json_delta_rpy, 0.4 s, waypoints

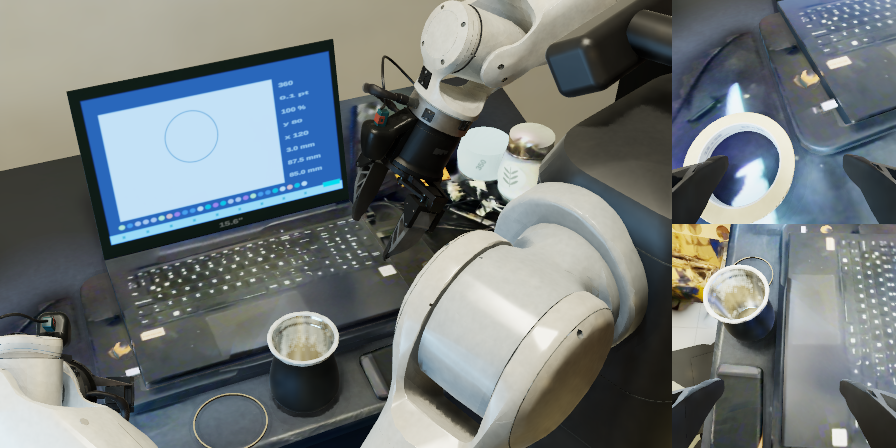R 337 -40 168, 14 46 -87, 94 -35 -3, 82. L 454 321 69, 48 -43 -76, -67 -74 0, 82. Camera -260 623 922, 55 -54 -64, -70 -71 0

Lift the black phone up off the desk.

{"right": {"position": {"x": -75.5, "y": 0.9, "z": -122.0}, "rotation": {"roll": -21.6, "pitch": 6.0, "yaw": 0.6}}, "left": {"position": {"x": 0.1, "y": 0.0, "z": 0.1}, "grip": 1.00}}
